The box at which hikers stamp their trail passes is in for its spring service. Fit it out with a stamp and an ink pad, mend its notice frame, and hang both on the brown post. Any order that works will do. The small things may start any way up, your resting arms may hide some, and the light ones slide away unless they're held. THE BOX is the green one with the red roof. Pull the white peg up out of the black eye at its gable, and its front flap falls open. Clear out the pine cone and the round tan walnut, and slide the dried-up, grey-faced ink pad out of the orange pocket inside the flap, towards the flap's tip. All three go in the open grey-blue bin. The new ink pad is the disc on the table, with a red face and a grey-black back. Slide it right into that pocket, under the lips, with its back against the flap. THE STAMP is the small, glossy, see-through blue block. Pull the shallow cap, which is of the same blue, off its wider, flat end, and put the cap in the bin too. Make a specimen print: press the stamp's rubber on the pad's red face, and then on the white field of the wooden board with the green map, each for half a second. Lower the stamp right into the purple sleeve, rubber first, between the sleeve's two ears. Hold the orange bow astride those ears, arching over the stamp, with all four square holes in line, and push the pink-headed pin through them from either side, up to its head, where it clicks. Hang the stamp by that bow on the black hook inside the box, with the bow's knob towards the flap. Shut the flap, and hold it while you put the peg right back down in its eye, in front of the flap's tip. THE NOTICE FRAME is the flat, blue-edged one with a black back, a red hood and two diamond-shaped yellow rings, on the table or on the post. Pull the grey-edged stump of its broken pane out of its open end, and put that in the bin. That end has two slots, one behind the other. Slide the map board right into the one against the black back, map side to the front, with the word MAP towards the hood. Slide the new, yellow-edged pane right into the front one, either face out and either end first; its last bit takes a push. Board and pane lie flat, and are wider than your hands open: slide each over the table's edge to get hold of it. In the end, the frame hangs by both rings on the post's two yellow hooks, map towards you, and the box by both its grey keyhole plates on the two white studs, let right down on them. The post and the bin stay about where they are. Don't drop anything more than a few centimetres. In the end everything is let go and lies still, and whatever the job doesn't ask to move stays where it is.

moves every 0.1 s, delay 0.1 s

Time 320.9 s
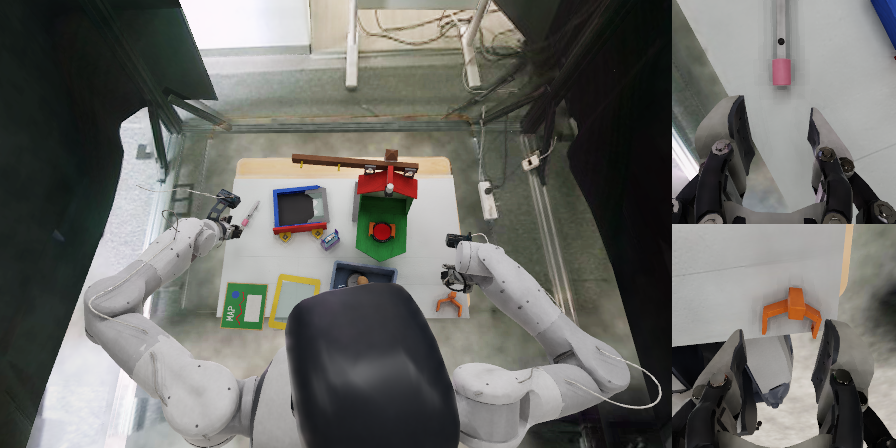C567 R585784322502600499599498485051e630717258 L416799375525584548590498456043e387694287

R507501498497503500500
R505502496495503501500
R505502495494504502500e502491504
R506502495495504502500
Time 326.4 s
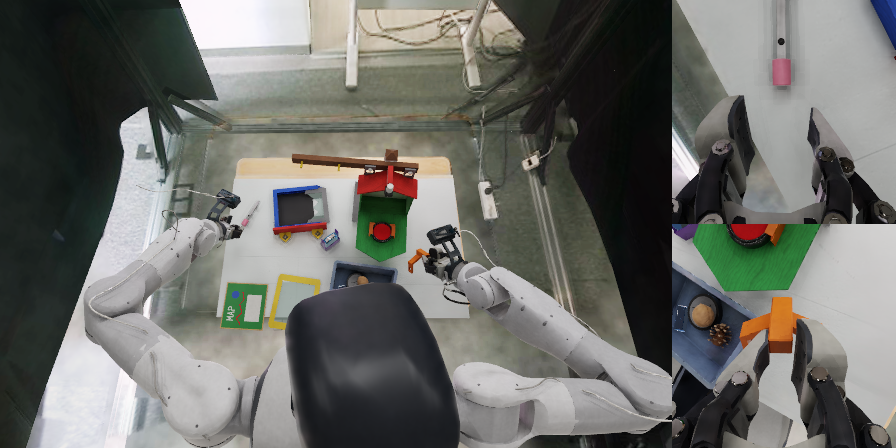C567 R562767338459574554590523537016e636697247 L416799375525584548590498456043e387694287

R468497503510496502490
R460497501510496503490
R460497501510496503490
R460497501510496503490
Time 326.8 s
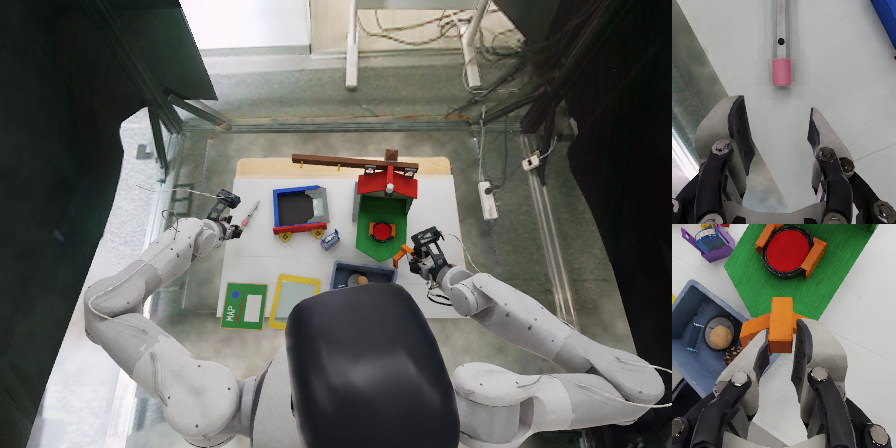C567 R548765340454563562587519545016e634705251 L416799375525584548590498456043e387694287

R461497500510496503490
R475498499506497502490
R475499499505497502490e491523505
R468497503509497502490e486531507
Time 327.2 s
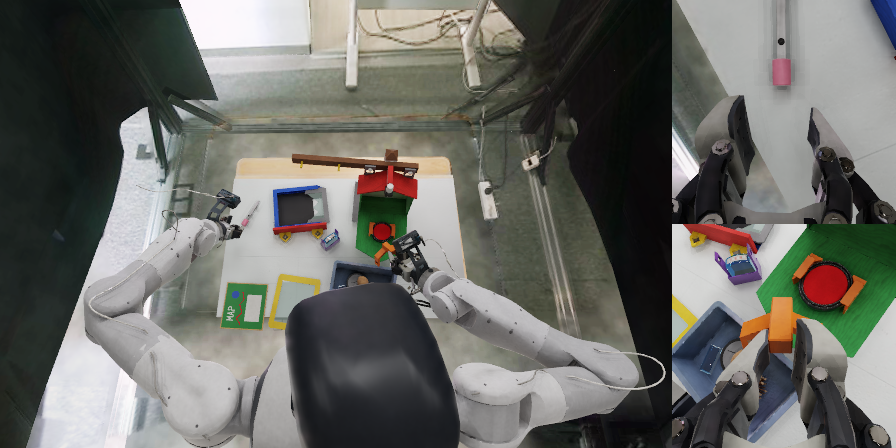C567 R536764341450554568585514551016e631714255 L416799375525584548590498456043e387694287

R462498502509497503490
R476499501506498502490
R476499500506498502490
R469498503509497502490
